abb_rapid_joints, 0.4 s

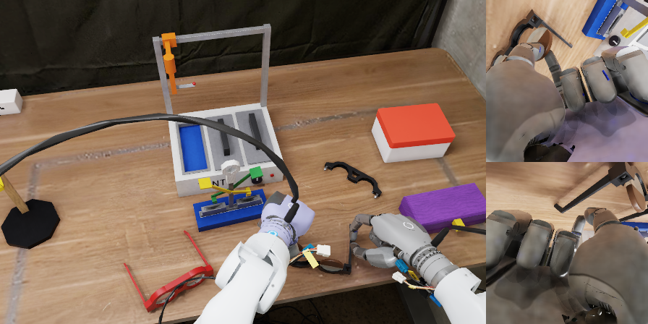R joints -93 -12 11 -121 -53 10 15, 408 -218 50, 29 39 -87, -91 40 -13, 3, tips -55 -155 224, -54 -164 225, -30 -142 132, -9 -144 128, 10 -152 121. L joints 48 23 49 -122 84 10 -49, 414 -89 81, 10 9 -99, 92 -38 6, 3, tips -49 166 210, -49 178 212, -25 158 120, -4 160 116, 15 165 107. Camera 37 98 885, 59 -13 -79, -22 -98 0
T_ROB_R: MoveAbsJ [-92.8,-12.3,11.4,-121.0,-53.0,10.4,15.0], vmax, fine, tool0;
T_ROB_R: g_MoveTo 3.2;
T_ROB_R: Set_thumb [-55.4,-154.7,224.5];
T_ROB_R: Set_index [-53.8,-164.5,225.5];
T_ROB_R: Set_middle [-30.1,-142.0,132.0];
T_ROB_R: Set_ring [-9.4,-144.5,128.3];
T_ROB_R: Set_little [9.8,-151.6,120.6];
T_ROB_L: MoveAbsJ [47.9,23.2,48.7,-122.0,83.8,9.9,-48.9], vmax, fine, tool0;
T_ROB_L: g_MoveTo 2.8;
T_ROB_L: Set_thumb [-48.6,166.0,209.5];
T_ROB_L: Set_index [-49.3,178.1,212.0];
T_ROB_L: Set_middle [-24.5,157.6,119.8];
T_ROB_L: Set_ring [-3.6,159.6,116.0];
T_ROB_L: Set_little [15.4,165.4,107.4];

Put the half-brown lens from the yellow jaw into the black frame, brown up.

T_ROB_R: MoveAbsJ [-92.8,-12.3,11.4,-121.1,-53.0,10.5,15.0], vmax, fine, tool0;
T_ROB_R: g_MoveTo 2.6;
T_ROB_L: MoveAbsJ [48.4,20.4,55.2,-119.4,94.5,13.2,-49.0], vmax, fine, tool0;
T_ROB_L: g_MoveTo 0.0;
T_ROB_L: Set_thumb [-48.6,165.9,209.6];
T_ROB_L: Set_index [-49.2,177.9,211.9];
